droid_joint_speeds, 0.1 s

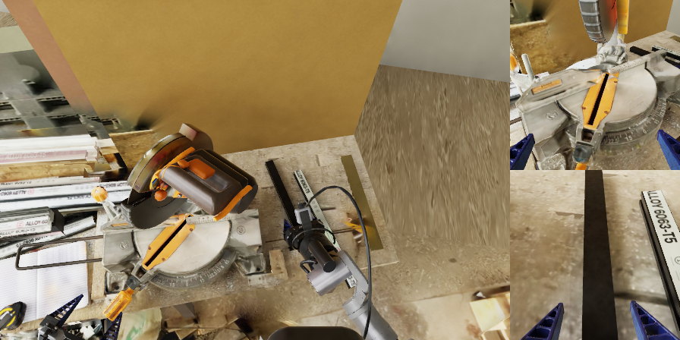R joints -30 -17 25 -90 -6 46 -69, 554 -64 30, 80 28 -53, 33 -94 -1, 57. L joints 85 57 48 -124 10 -42 31, 243 416 269, 90 -37 -25, -38 -92 0, 103. Camera 67 56 1196, 50 0 -87, -1 -100 -1

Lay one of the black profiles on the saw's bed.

[-0.01, 0.01, 0.05, 0.09, 0.04, -0.08, 0.06, 0.46, 0.00, 0.00, 0.00, 0.00, 0.00, 0.00, 0.00, 0.01]
